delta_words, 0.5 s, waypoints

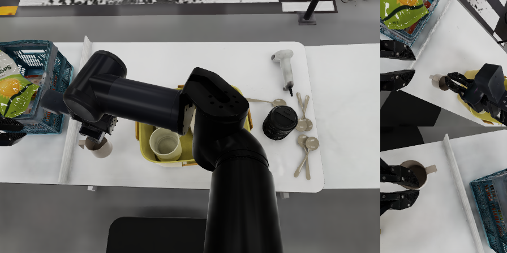R -324 725 248, -31 95 10, 34 1 94, 7. L -499 603 217, 44 87 24, 47 1 -88, 20. Camera 845, -5 94 35, 100 5 0

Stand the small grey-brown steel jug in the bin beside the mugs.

R right 25 up 113 away 1 ccw 3 tipleft 1 close 7 L right 0 close 1
